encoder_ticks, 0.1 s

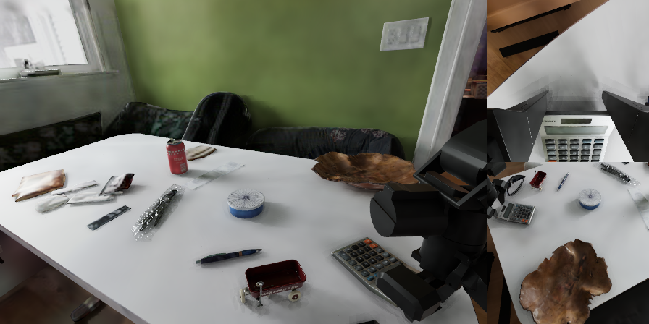R joints 50 102 55 -43 0 -114, 185 221 17, 1 0 -100, 27 96 1, 68. Camera 156 582 378, 73 -56 -40, -62 -78 -5
2621,3203,2679,1553,2049,749,68

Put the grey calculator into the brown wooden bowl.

2544,3204,2679,1553,2053,496,70
